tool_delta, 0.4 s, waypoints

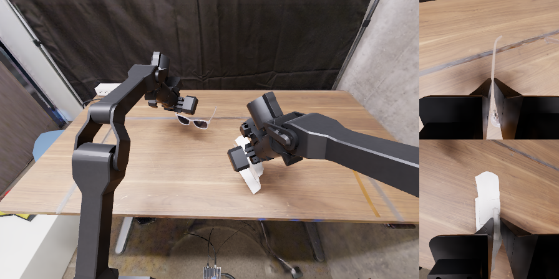R 136 410 332, -4 84 54, 94 -16 32, 7. L -122 412 559, 25 83 50, 93 -6 -37, 1. Camera 540, -1 73 69, 100 1 0

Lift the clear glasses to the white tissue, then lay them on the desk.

R523438437520509451493 L504578473484504511499
